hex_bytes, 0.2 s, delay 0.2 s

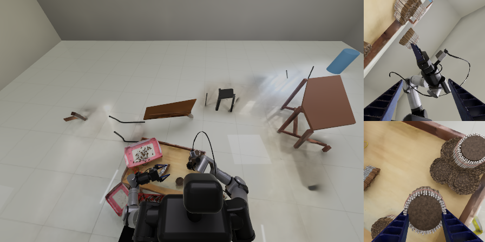R 93 1209 462, -24 89 39, 95 13 28, 50. L -107 1152 396, 93 -3 36, -26 -74 62, 83. Camera 1333, 1 79 62, 100 -1 0

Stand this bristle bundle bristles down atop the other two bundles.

7FB8368197A87E07D9A358008008008008008002F6
